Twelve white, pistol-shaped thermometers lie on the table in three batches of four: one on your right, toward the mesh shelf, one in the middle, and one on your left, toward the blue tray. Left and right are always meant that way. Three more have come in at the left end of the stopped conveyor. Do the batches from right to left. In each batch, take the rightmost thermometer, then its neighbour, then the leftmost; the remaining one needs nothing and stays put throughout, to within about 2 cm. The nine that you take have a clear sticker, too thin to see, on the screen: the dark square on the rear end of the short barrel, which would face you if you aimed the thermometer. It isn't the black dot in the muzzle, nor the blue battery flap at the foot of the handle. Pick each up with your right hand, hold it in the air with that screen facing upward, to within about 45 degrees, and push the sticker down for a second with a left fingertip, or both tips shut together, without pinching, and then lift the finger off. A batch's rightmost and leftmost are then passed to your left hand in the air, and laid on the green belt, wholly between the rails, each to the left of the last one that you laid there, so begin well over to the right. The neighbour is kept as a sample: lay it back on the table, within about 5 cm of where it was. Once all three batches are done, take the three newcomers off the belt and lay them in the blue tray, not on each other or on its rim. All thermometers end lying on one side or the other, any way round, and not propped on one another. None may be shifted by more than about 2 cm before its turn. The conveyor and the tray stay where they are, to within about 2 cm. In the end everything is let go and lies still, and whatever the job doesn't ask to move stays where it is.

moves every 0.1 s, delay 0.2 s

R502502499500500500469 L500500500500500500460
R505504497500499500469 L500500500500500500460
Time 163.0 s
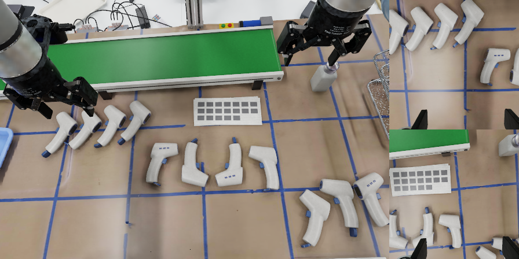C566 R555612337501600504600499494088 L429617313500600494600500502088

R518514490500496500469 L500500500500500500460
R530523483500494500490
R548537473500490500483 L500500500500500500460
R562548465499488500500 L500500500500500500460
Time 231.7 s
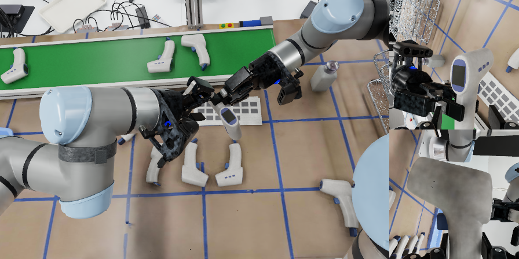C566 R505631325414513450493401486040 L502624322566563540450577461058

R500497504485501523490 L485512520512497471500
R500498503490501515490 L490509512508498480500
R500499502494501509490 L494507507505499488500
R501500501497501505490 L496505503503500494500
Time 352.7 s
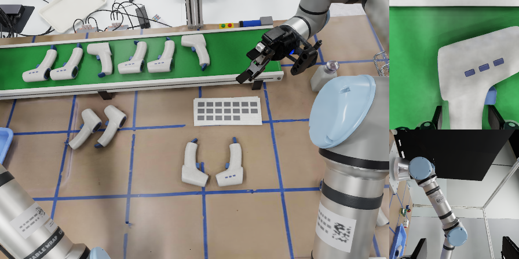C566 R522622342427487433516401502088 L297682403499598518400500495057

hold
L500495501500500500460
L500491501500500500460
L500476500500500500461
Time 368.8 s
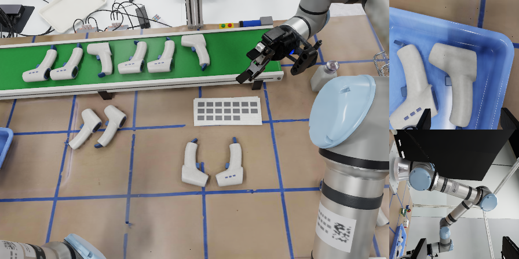C566 R522622342427487433516401502088 L310677313497599516599500515085

L500483500
L500491500
L500495500
L500498500
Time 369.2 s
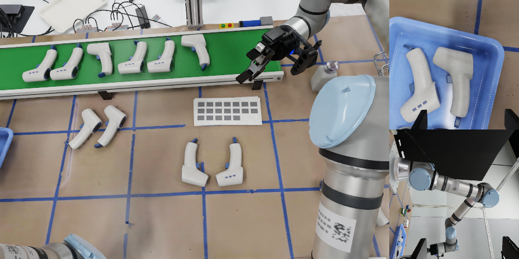C566 R522622342427487433516401502088 L310668313497599516599500515088

hold
hold
hold
hold
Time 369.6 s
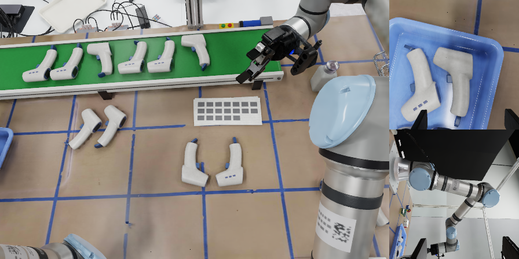C566 R522622342427487433516401502088 L310668313497599516599500515088

hold
hold
hold
hold
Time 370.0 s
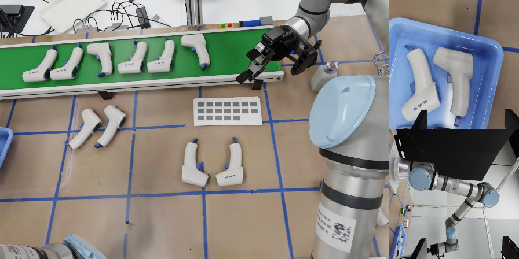C566 R522622342427487433516401502088 L310668313497599516599500515088

hold
hold
hold
hold
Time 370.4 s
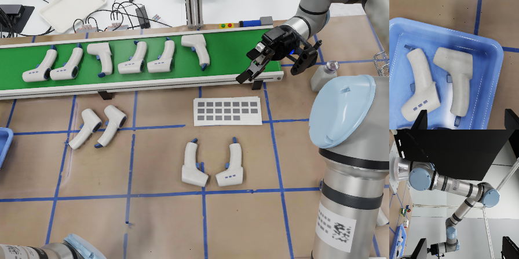C566 R522622342427487433516401502088 L310668313497599516599500515088

hold
hold
hold
hold
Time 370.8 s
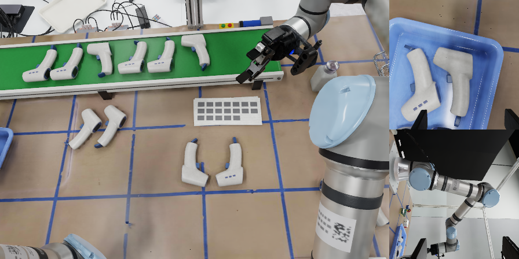C566 R522622342427487433516401502088 L310668313497599516599500515088

done
